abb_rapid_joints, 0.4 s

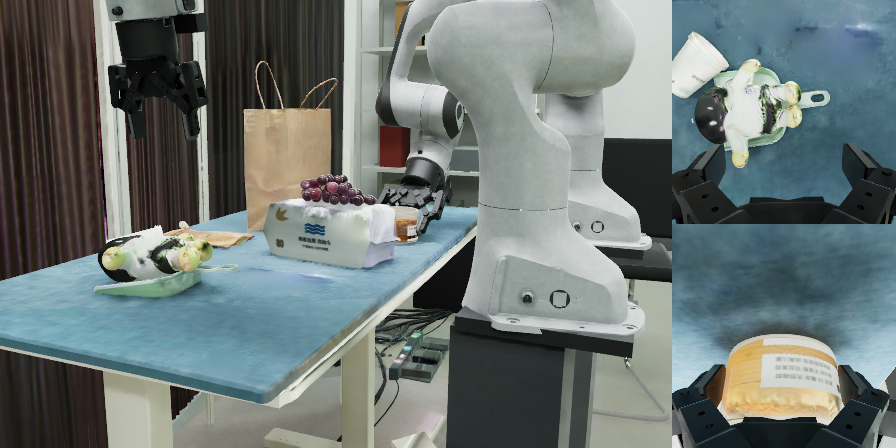R joints 14 12 -11 -160 92 133 -34, 309 -121 24, 8 70 -71, -99 11 0, 80. L joints 126 12 -108 -132 1 125 59, 472 381 235, 1 -19 -98, -100 -5 0, 85. Camera -151 1079 279, 44 -88 -19, -89 -45 0
T_ROB_R: MoveAbsJ [14.0,12.5,-11.2,-160.3,92.3,133.3,-34.0], vmax, fine, tool0;
T_ROB_R: g_MoveTo 80.5;
T_ROB_L: MoveAbsJ [126.3,11.8,-108.2,-132.1,0.8,125.5,59.0], vmax, fine, tool0;
T_ROB_L: g_MoveTo 85.0;

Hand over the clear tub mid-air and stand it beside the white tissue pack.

T_ROB_R: MoveAbsJ [15.1,-0.8,-10.6,-162.6,81.1,135.3,-18.7], vmax, fine, tool0;
T_ROB_R: g_MoveTo 40.8;
T_ROB_L: MoveAbsJ [131.6,21.6,-115.4,-136.1,3.1,123.3,54.3], vmax, fine, tool0;
T_ROB_L: g_MoveTo 84.9;
